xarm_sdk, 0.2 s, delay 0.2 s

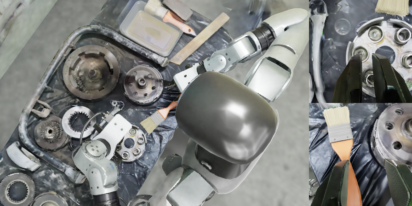R 153 -48 70, 33 68 -65, 90 -43 1, 33. L 201 138 65, -5 -46 -89, -100 7 2, 10. Camera 97 116 930, 9 -12 -99, -80 -60 0
right.set_servo_cartesian([152.8, -48.3, 70.0, 179.1, -49.3, 65.1])
right.set_gripper_position(338)
left.set_servo_cartesian([201.2, 138.0, 64.9, 179.0, -27.4, -93.8])
left.set_gripper_position(100)

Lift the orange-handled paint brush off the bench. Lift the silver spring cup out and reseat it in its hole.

right.set_servo_cartesian([145.7, -42.4, 66.1, 179.8, -49.1, 68.9])
right.set_gripper_position(334)
left.set_servo_cartesian([200.9, 137.0, 59.8, 179.4, -19.4, -98.1])
left.set_gripper_position(96)
